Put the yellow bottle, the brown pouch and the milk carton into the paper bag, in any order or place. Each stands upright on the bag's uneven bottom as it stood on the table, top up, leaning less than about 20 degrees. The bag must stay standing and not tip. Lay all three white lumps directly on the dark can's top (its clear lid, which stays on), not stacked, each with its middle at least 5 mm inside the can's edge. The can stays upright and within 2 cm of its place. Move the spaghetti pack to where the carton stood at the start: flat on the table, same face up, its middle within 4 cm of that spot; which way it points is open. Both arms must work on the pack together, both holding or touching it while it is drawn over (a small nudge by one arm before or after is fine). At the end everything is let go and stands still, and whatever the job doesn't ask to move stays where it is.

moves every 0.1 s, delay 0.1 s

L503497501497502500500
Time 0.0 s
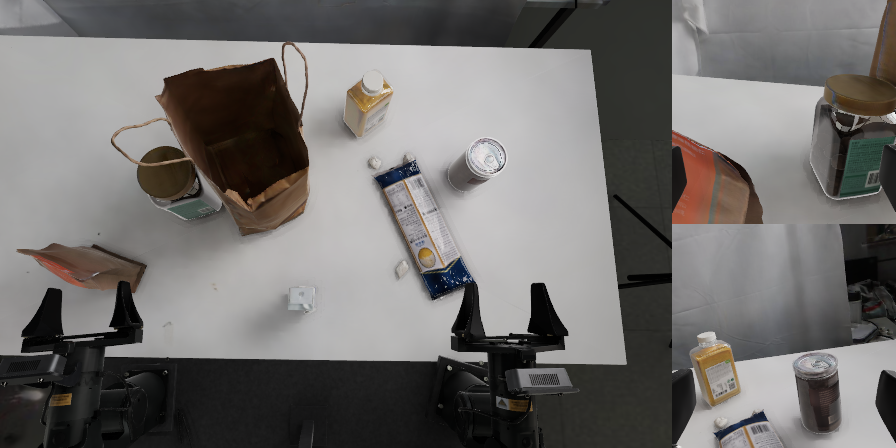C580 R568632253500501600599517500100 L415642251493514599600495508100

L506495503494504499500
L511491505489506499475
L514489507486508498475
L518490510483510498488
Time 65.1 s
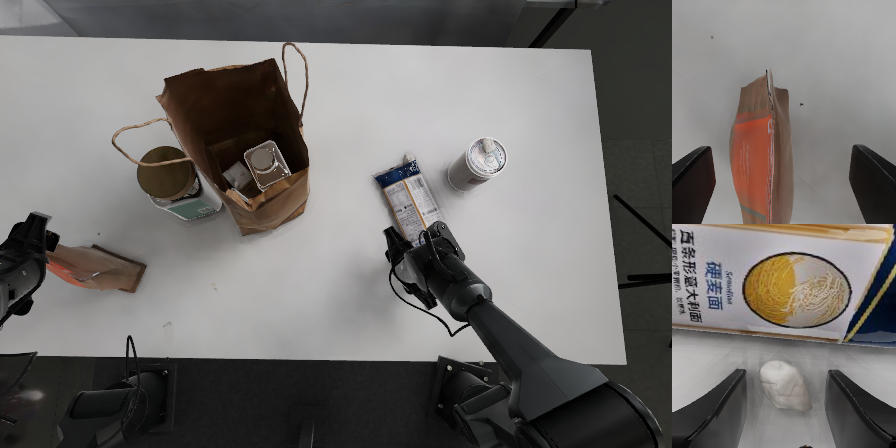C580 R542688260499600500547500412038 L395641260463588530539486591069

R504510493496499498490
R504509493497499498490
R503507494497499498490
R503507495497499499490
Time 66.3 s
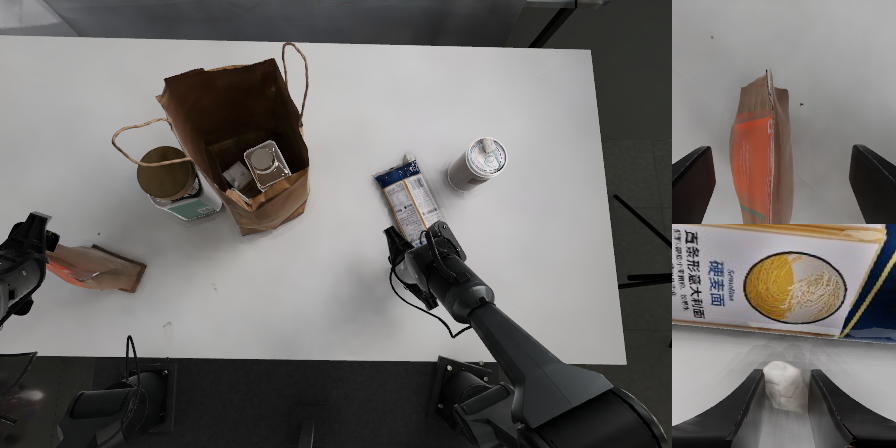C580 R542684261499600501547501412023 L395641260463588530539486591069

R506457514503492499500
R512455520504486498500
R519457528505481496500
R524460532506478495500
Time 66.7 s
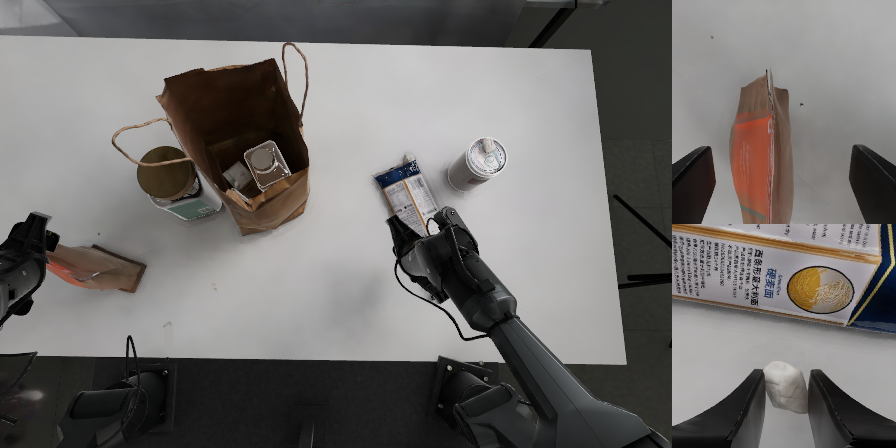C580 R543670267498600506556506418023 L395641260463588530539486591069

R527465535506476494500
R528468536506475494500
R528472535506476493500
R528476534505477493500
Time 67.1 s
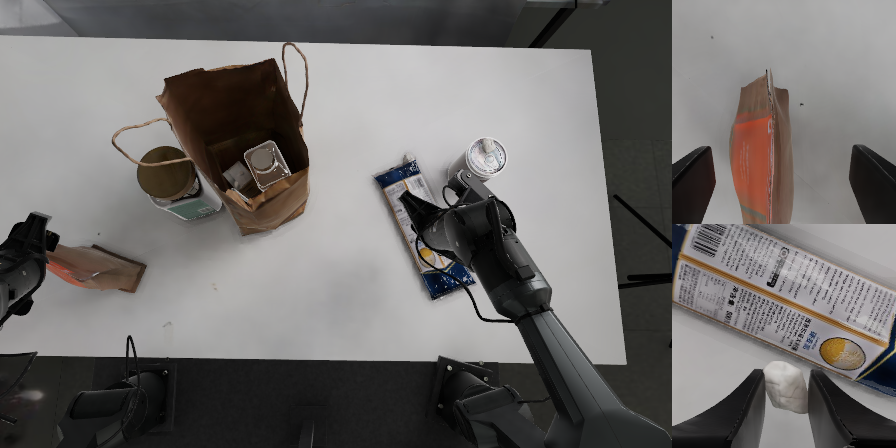C580 R549660277499599513573510432023 L395641260463588530539486591069

R522485524503482494500
R523486525503483494500
R524485528504482493500
R522487525503484494500
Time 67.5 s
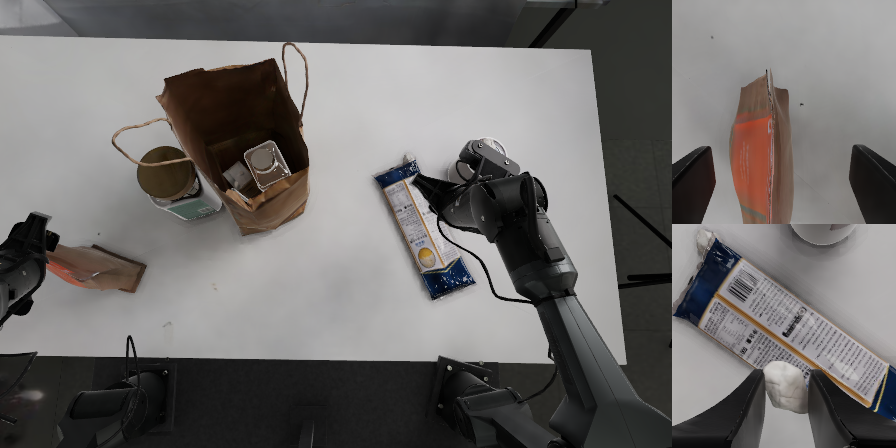C580 R556653287500598519587509451023 L395641260463588530539486591069

R523487526503483494500
R525487529503482494500
R522489526503485494500
R523491527502484495500
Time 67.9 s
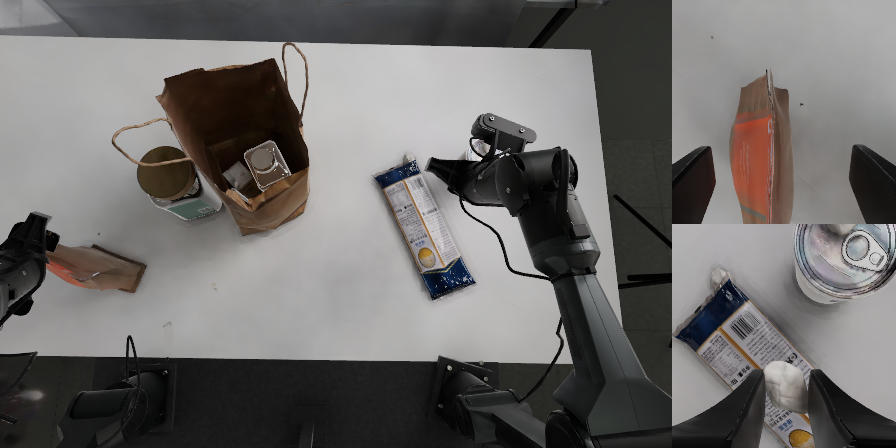C580 R562649296501597524595507468023 L395641260463588530539486591069

R522493526502484495500
R522494525501485495500
R517500521499488497500
R514504517497490498500
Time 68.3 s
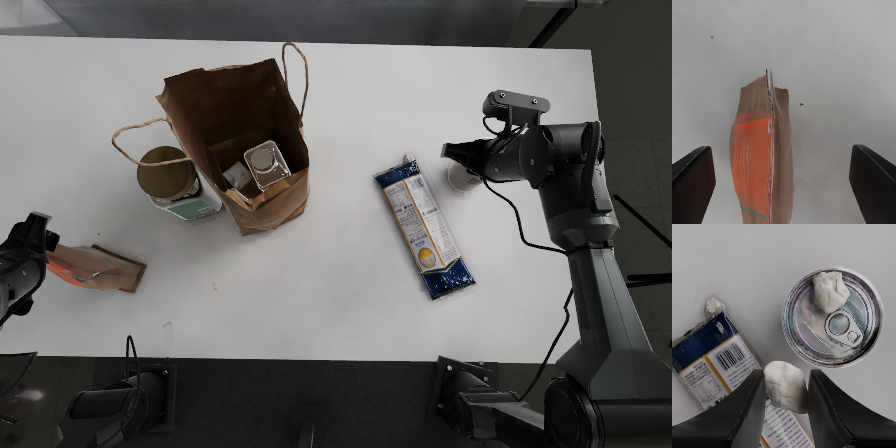C580 R568647304502596526598503482023 L395641260463588530539486591069

R512507513496492498500
R510507510496494498500
R507504507497496499500
R505505503497498500500
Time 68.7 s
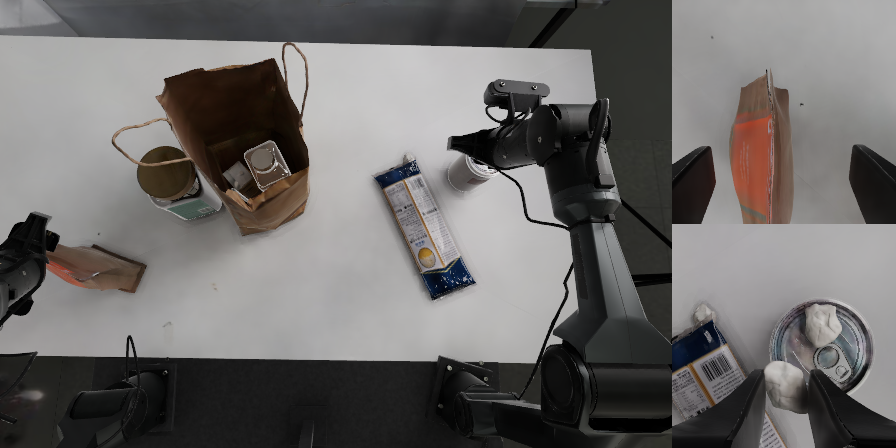C580 R570650308501597523599501490023 L395641260463588530539486591069

R504506501497499500500
R504508500496499500500
R504508500496499500500
R504508500496499500500
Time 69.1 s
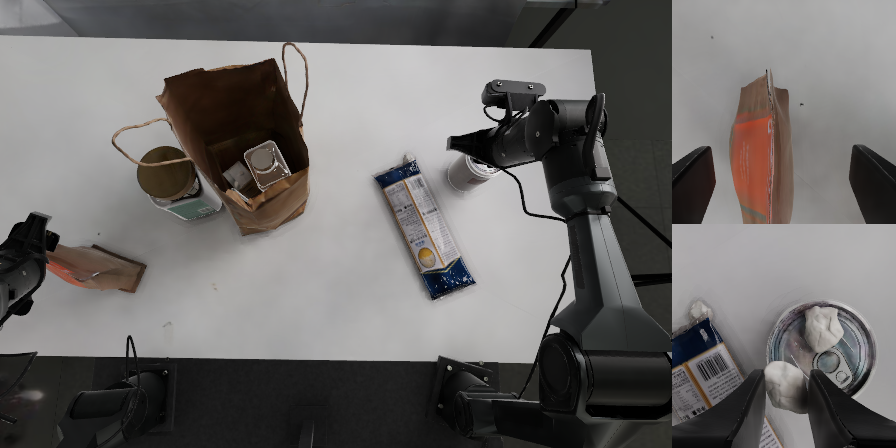C580 R571652308501598520600501491023 L395641260463588530539486591069

R503505501
R503502501
R503500501
R503499501
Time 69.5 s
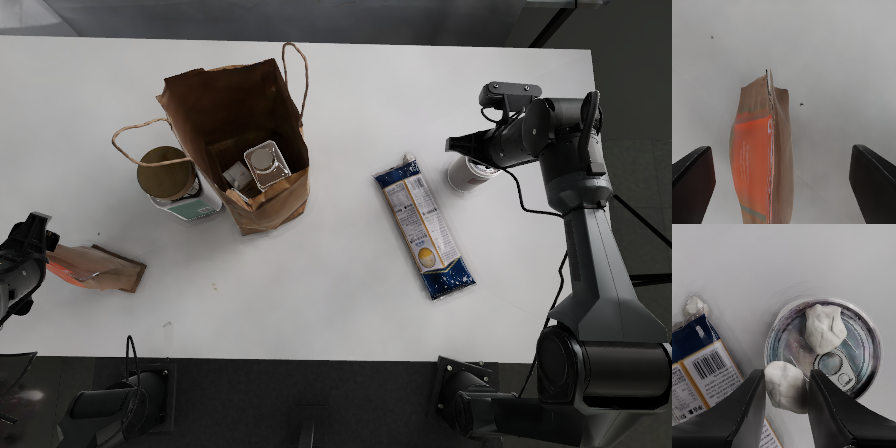C580 R571654308501598518600501491023 L395641260463588530539486591069

R503499501
R503499501
R503499501
R503499501
R503500501
R503500500
R502500500
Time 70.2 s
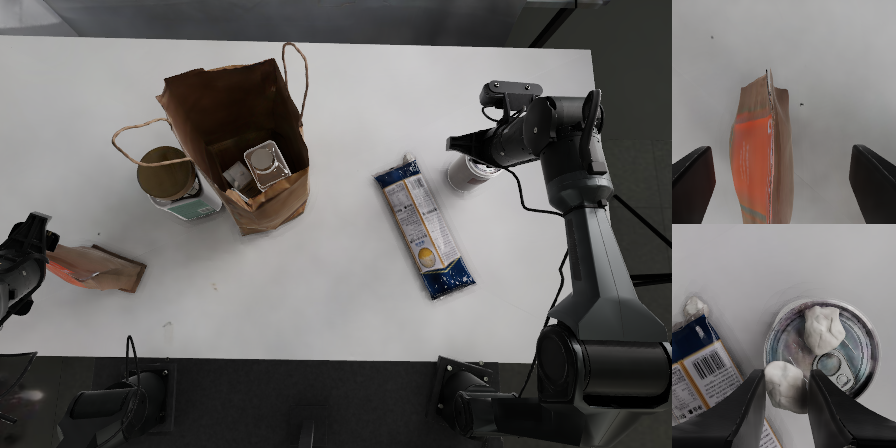C580 R571654308501598518600501491023 L395641260463588530539486591069

R502500500
R502500500
R502500500
R502500500
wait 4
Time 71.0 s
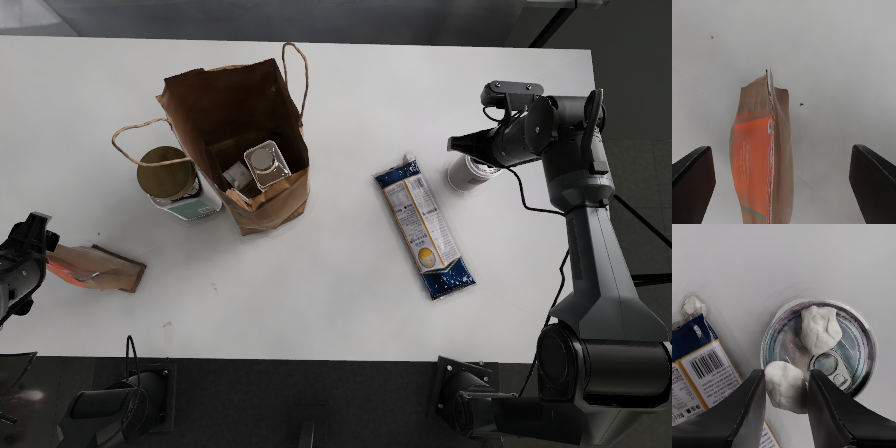C580 R572654308501599517600501491023 L395641260463588530539486591069

hold
R501504500
R502509500499500499500
R502511500
R501513500
R501510500
R501507501
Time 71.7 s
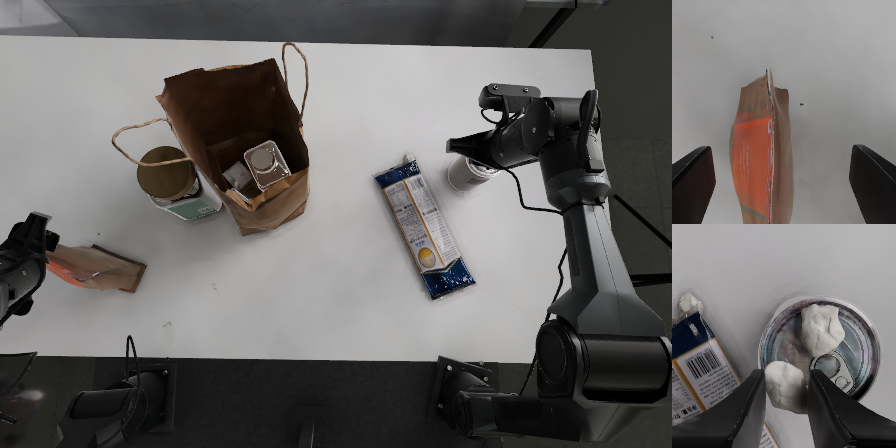C580 R572656308501599516600501491023 L395641260463588530539486591069

R501504501501501500514
R501503501501501500509
R501503501
R501503501
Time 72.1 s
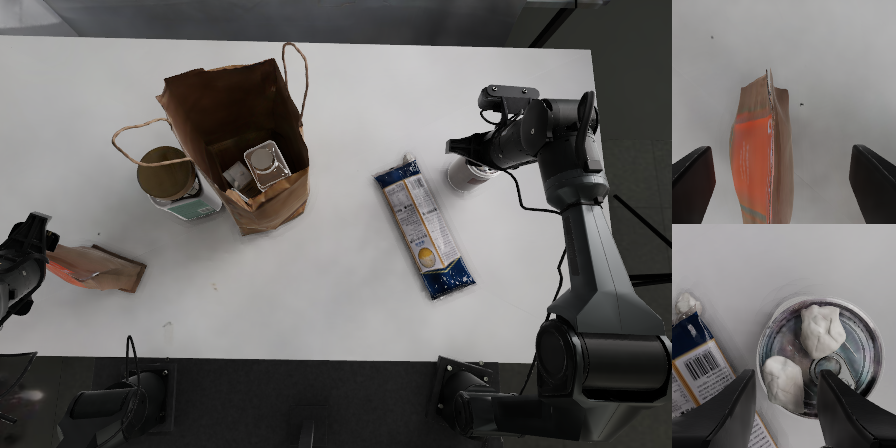C580 R572656308501599516600501491032 L395641260463588530539486591069

R501503501
R501503501
R501503501
R500492501503500499500
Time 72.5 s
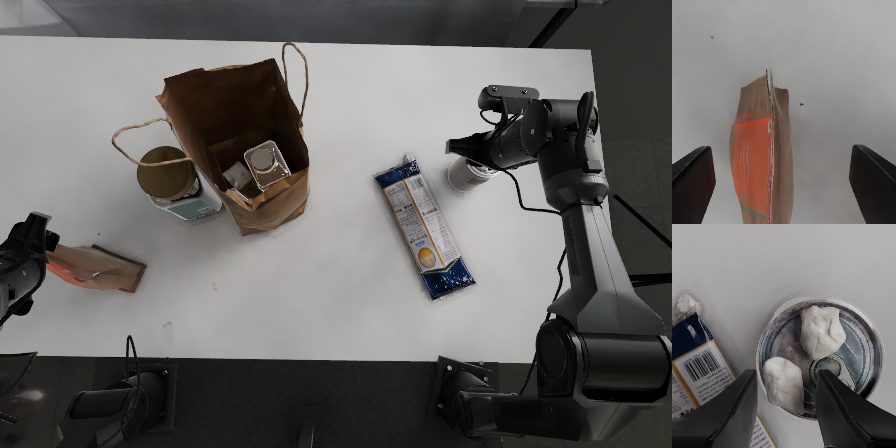C580 R572657308501599516600501491032 L395641260463588530539486591069

R499481501506500499500
R498474492508498500540
R497471484509496500540
R496484472507492500540
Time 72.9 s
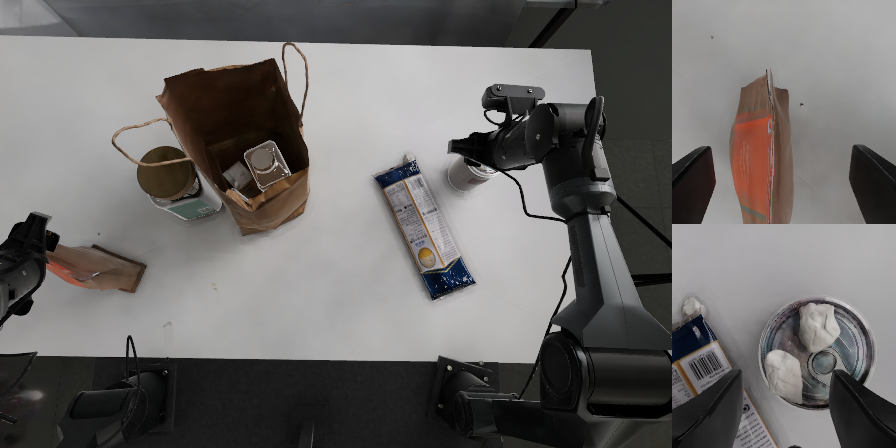C580 R572651306501598522600501492067 L395641260463588530539486591069

R495498465505489500533
R495506467504490501520
R494512468503490501506
R494515469503489501500
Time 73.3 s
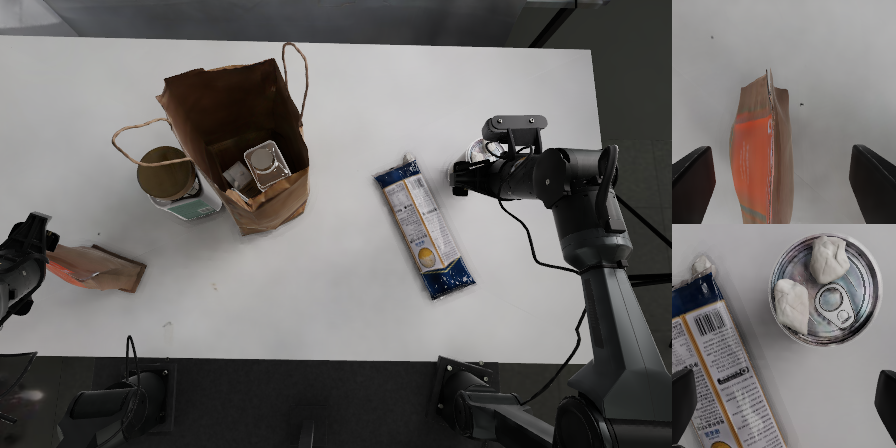C580 R571653294498597525600502503099 L395641260463588530539486591069

R494518467503488500500
R494520467503488500500
R494521468503488500500
R493521468503488500500
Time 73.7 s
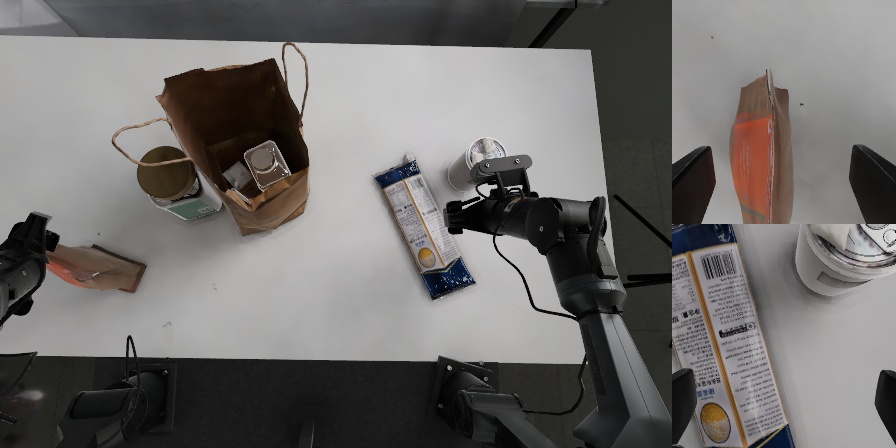C580 R569661282494597525599502515099 L395641260463588530539486591069

R495514478503491500500
R495515478503492500500
R494518476503491500500
R493521472502490500500
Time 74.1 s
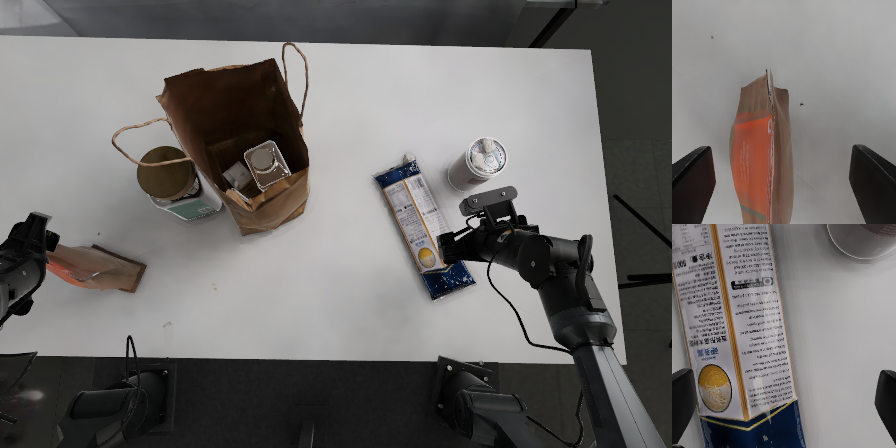C580 R567667272491596526597502525099 L395641260463588530539486591069

R495515480502492500500
R496512483502493500500
R496510486503494499500
R496510485503494499500
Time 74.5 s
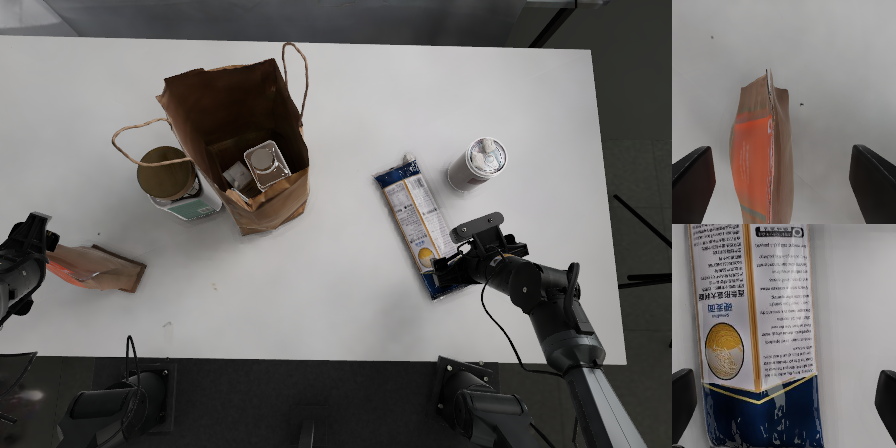C580 R566673265489596525594502533099 L395641260463588530539486591069

R496508487502495500500
R496506491502495500500
R497504493502496500500
R498504494502497500500
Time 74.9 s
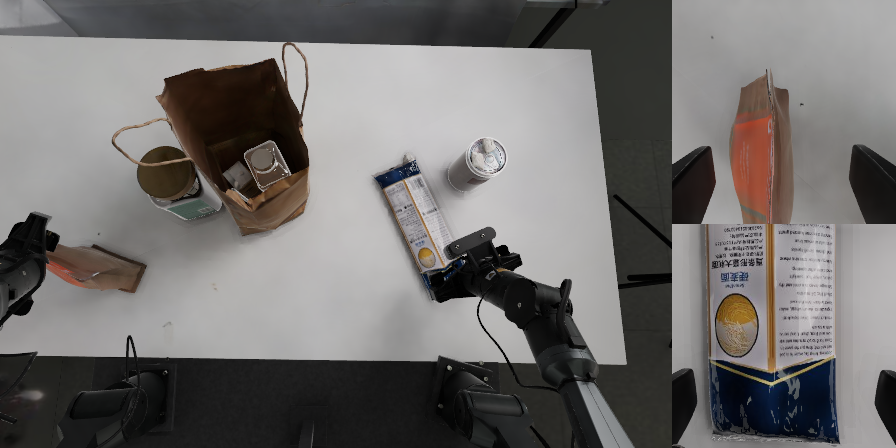C580 R565676261487596526592502538099 L395641260463588530539486591069

R498504494
R498503494501498500500
R498503494501498499500
R498502495
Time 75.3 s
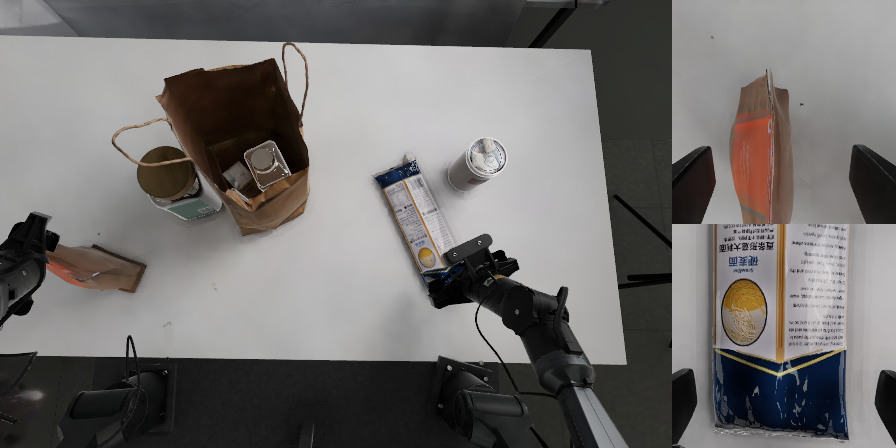C580 R564678258487596526592502540099 L395641260463588530539486591069

R499501497
hold
hold
hold
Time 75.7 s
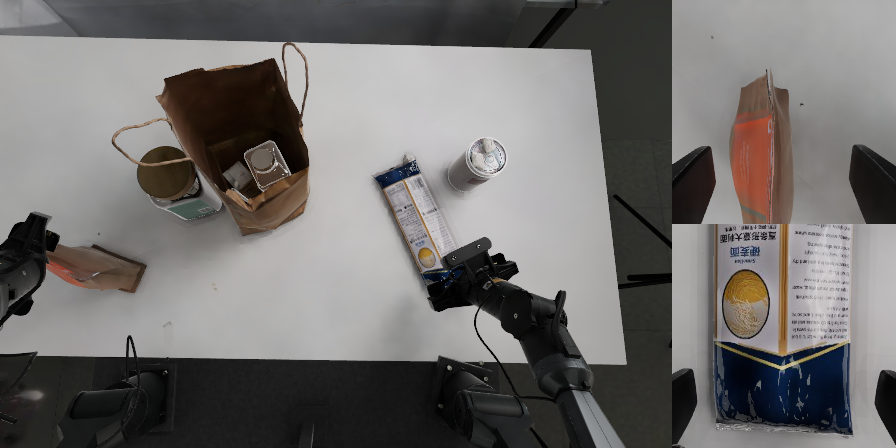C580 R565678258487596526592501540099 L395641260463588530539486591069

hold
hold
hold
hold
hold
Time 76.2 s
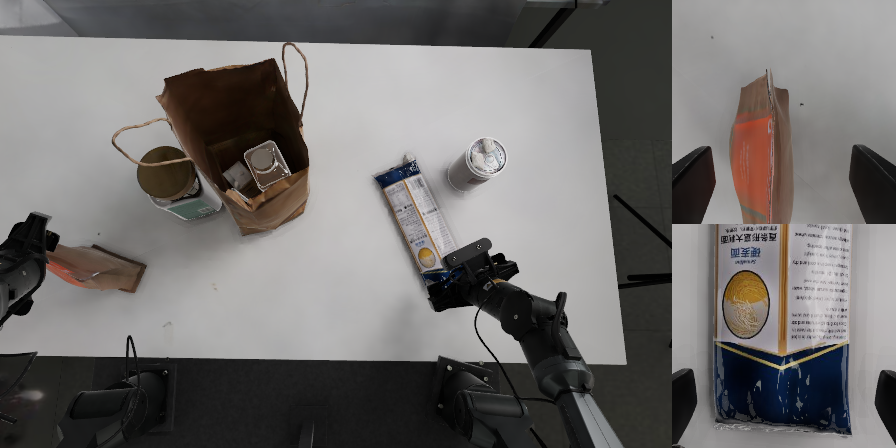C580 R565678258488596527592501540099 L395641260463588530539486591069

L507497503500504500494
L513494506501508500494
L522490509502513500500
L528486512502516499500
L535483513503519499500
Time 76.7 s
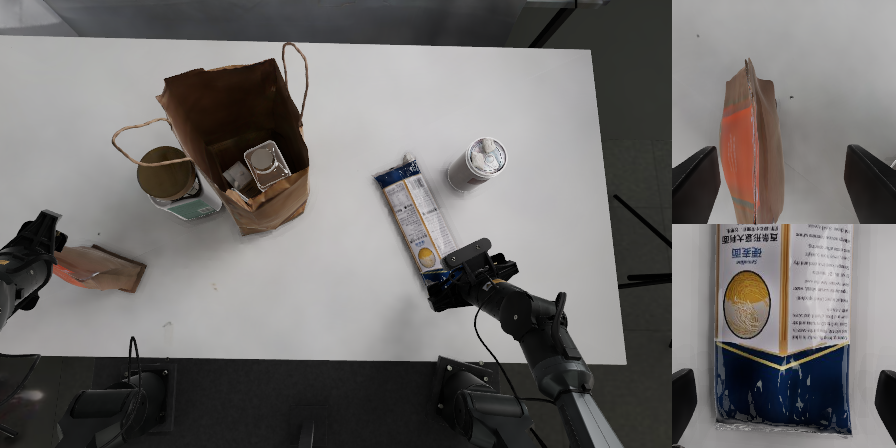C580 R564678258487596527592501540099 L399640262466588533547486587064

L539482514503522498500
L530486509503516498500
L531486509503516498500
L535485510503518498500
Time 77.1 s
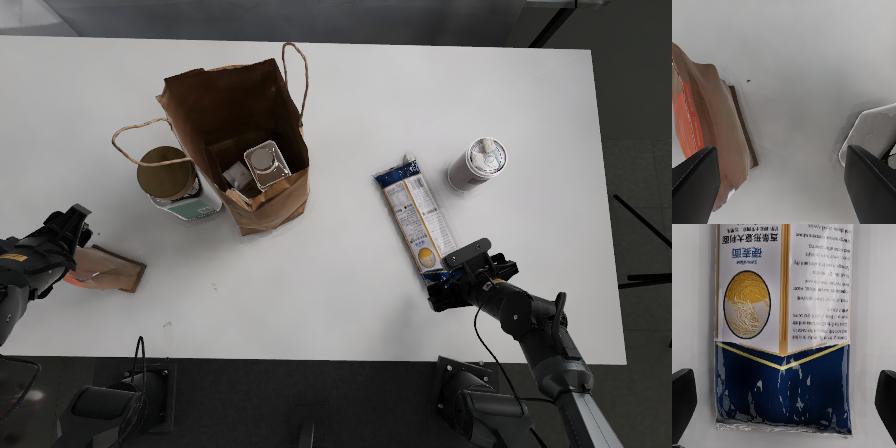C580 R564678258487596527591501540099 L410636267475587542565483574064

L530486508503515498500
L533486509502516498500
L537486510502517498500
L533488508502516499500
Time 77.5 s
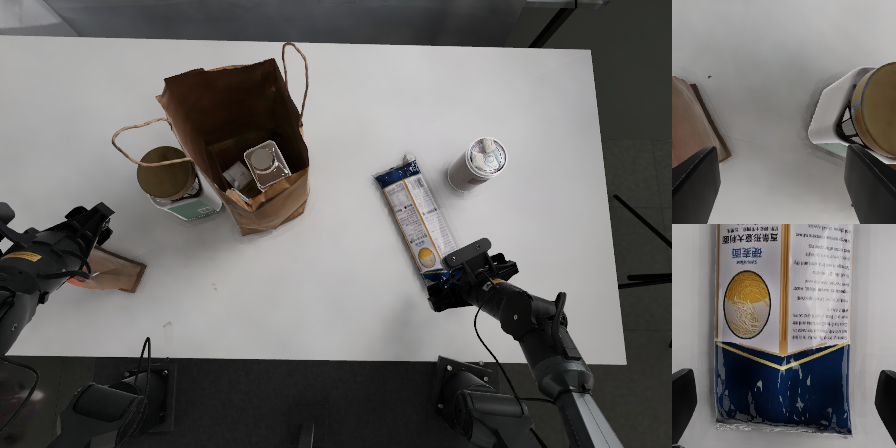C580 R564678258487596527591501540099 L421631270485586548577480560064

L535488508501516499500
L538486509502517499500
L536487508502516498500
L538487507501517498500
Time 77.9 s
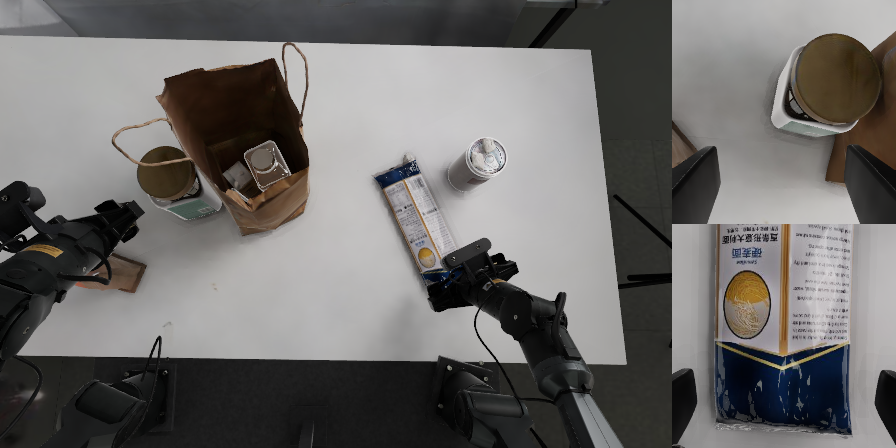C580 R564678258487596527591501540099 L430628273493585552586479547064

L541486508502518499500
L540486508502517499500
L540486508502516499500
L542485508502517499500
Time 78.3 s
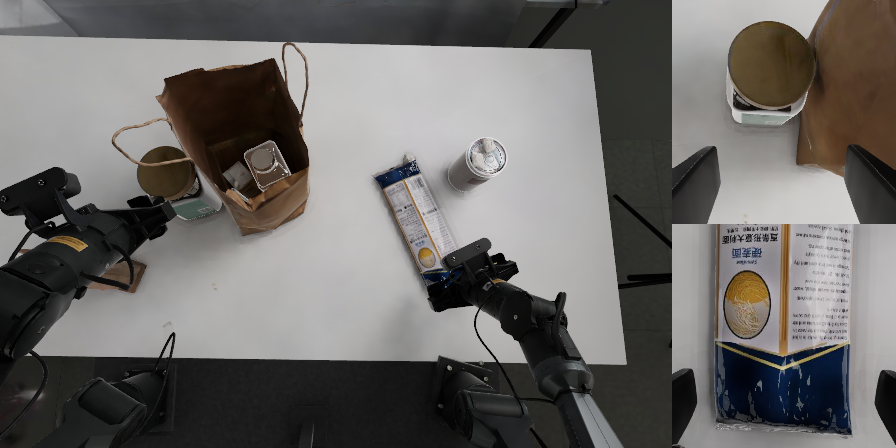C580 R564678258487596527591501540099 L443624277504584554593478529064

L542485508502517499500
L542486508502517499500
L543486509502517499500
L539487508502515499500
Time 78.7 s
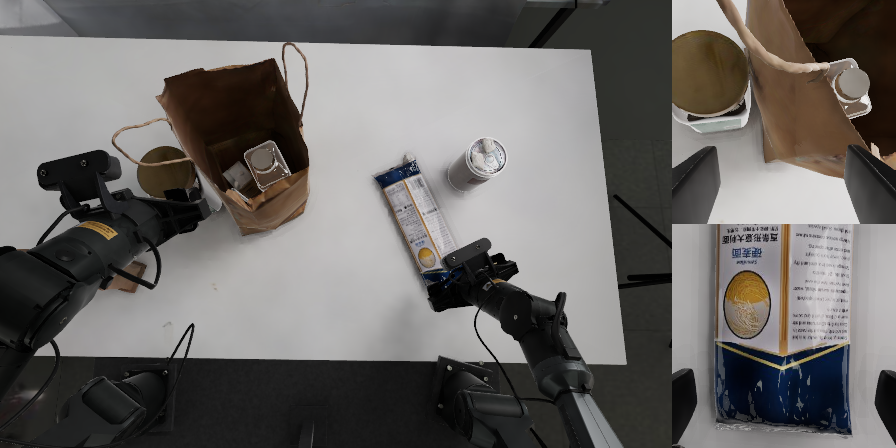C580 R564678258487596527591501540099 L456620280514583554597477511064

L539488511502516500500
L540488514503516500500
L530491510502513500500
L530493513502513501500
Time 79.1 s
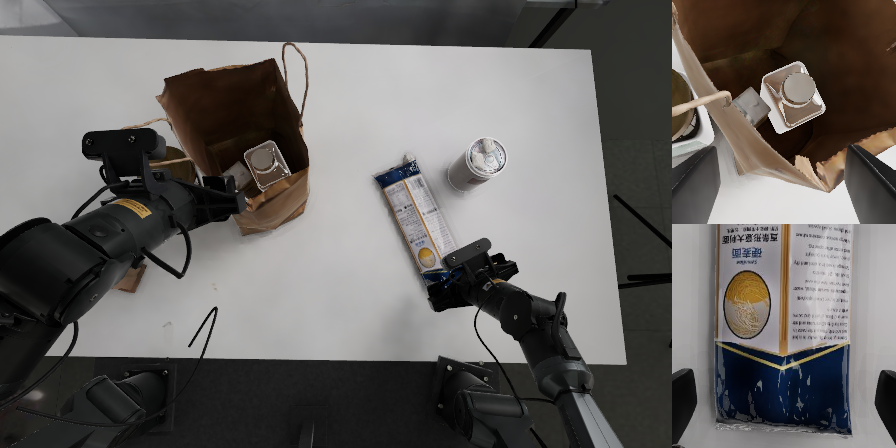C580 R564678258487596527591501540099 L467617285521582553598479495064

L533493519502515501500
L527494515502513501500
L525500519501516501500
L524504525501518502500
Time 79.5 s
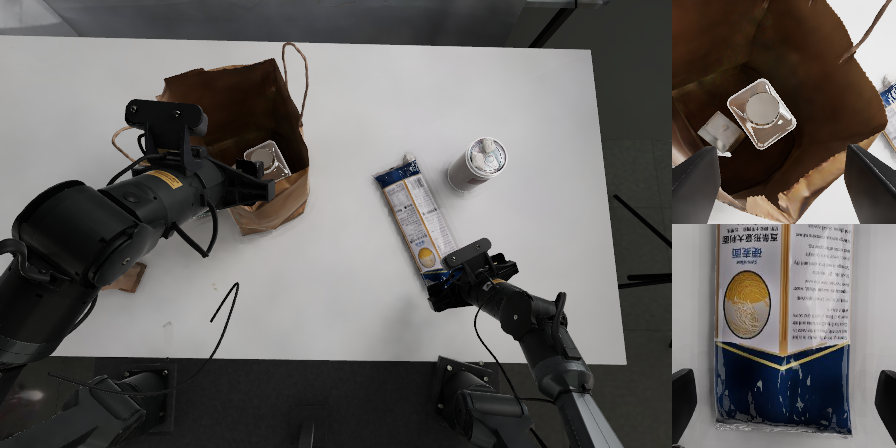C580 R564678258487596527591501540099 L475616291526582551597481482064

L519503520501515502500
L515510522500516502500
L512514525500518502500
L509512521500515502500
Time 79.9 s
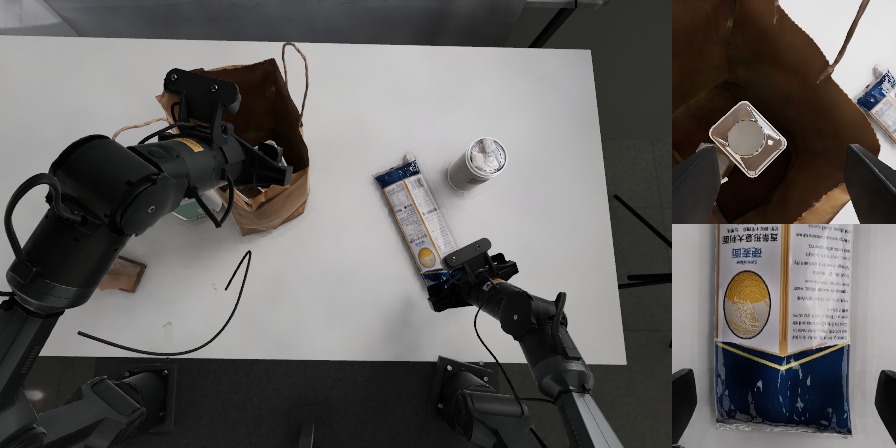C580 R564678258487596527591501540099 L481621300532584545592485463064

L506518519499517502500
L505523519499518502500
L505517514499516501500
L503521511498515500500
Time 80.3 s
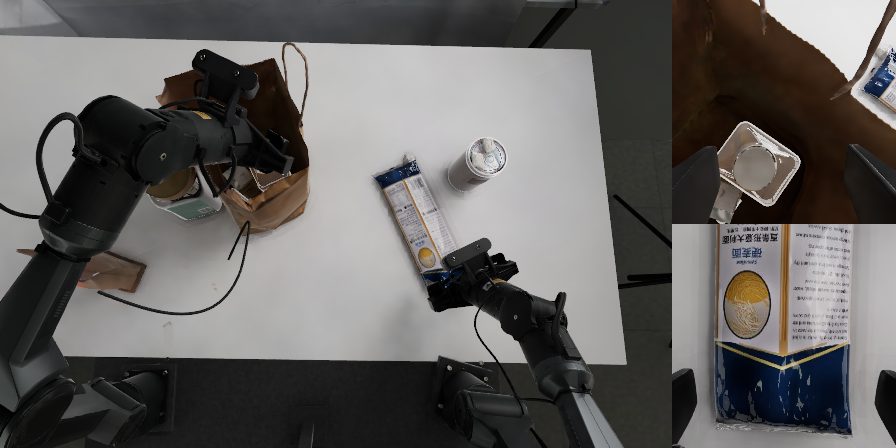C580 R564678258487596527591501540099 L481630307535586536584488447064

L502521508498515500500
L502521506498514500500
L500520502498513500500
L499517498498510499500
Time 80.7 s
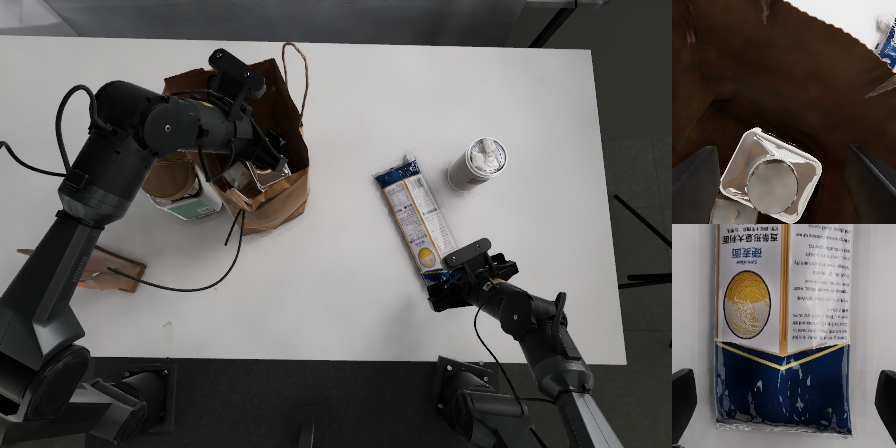C580 R564678258487596527591501540099 L481637309538588529577487438064

L499514497498509499500
L499510497499507498500
L500506499500505498500
L500505498500504498500
